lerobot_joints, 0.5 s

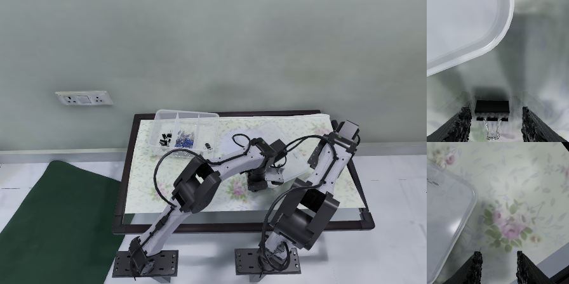R joints -37 87 70 -54 0 -1, 269 -406 136, 25 -20 -95, -61 -79 1, 29. L joints -55 137 115 -67 0 32, 265 -183 19, 0 -1 -100, -100 -4 0, 41. Camera -153 -37 938, 56 0 -83, -2 -100 -2
{"right_j1.pos": -37.4, "right_j2.pos": 87.4, "right_j3.pos": 70.4, "right_j4.pos": -53.9, "right_j5.pos": 0.1, "right_j6.pos": -0.5, "right_grip.pos": 31, "left_j1.pos": -55.3, "left_j2.pos": 137.4, "left_j3.pos": 115.4, "left_j4.pos": -67.4, "left_j5.pos": 0.3, "left_j6.pos": 32.1, "left_grip.pos": 44}

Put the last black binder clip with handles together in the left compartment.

{"right_j1.pos": -37.4, "right_j2.pos": 87.4, "right_j3.pos": 70.4, "right_j4.pos": -53.9, "right_j5.pos": 0.1, "right_j6.pos": -0.5, "right_grip.pos": 32, "left_j1.pos": -55.3, "left_j2.pos": 137.8, "left_j3.pos": 115.3, "left_j4.pos": -66.8, "left_j5.pos": 0.0, "left_j6.pos": 32.0, "left_grip.pos": 32}
